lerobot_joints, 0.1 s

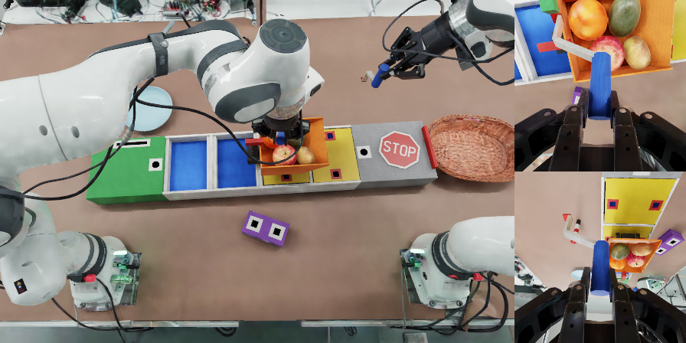R joints 2 -25 8 -134 40 113 82, 425 -304 388, 1 56 -83, -100 -5 -5, 22. L joints -64 9 -2 -99 0 111 -60, 259 -37 337, 1 -3 -100, -9 -100 3, 22. Camera -80 9 1036, 34 2 -94, -1 -100 -2
{"right_j1.pos": 1.5, "right_j2.pos": -24.8, "right_j3.pos": 8.4, "right_j4.pos": -134.3, "right_j5.pos": 39.7, "right_j6.pos": 113.2, "right_j7.pos": 82.2, "right_grip.pos": 26, "left_j1.pos": -64.1, "left_j2.pos": 9.4, "left_j3.pos": -2.4, "left_j4.pos": -99.0, "left_j5.pos": 0.2, "left_j6.pos": 111.3, "left_j7.pos": -60.1, "left_grip.pos": 25}

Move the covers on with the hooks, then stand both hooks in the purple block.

{"right_j1.pos": 1.5, "right_j2.pos": -24.8, "right_j3.pos": 8.4, "right_j4.pos": -134.3, "right_j5.pos": 39.7, "right_j6.pos": 113.2, "right_j7.pos": 82.2, "right_grip.pos": 0, "left_j1.pos": -64.1, "left_j2.pos": 9.6, "left_j3.pos": -2.6, "left_j4.pos": -98.6, "left_j5.pos": 0.3, "left_j6.pos": 110.4, "left_j7.pos": -58.8, "left_grip.pos": 0}
